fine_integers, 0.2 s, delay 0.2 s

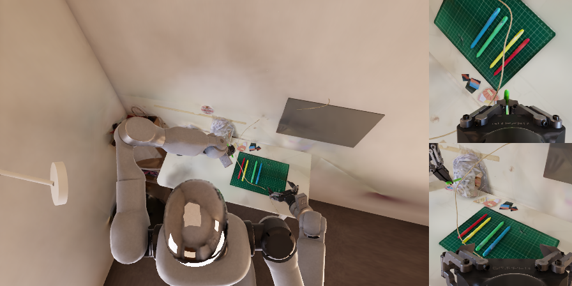R 297 -347 163, 79 21 -58, 25 -97 -1, 102. L 477 -135 150, 32 -31 -90, -34 84 -41, 5. Camera -121 -45 1330, 50 0 -87, -4 -100 -2
29738,-34707,16291,-26645,-3404,-13755,10180,47732,-13458,14976,-5938,27689,-5521,520

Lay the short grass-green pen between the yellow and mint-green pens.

29738,-34707,16291,-26645,-3404,-13755,10180,43611,-18814,10705,-513,28028,-4802,0
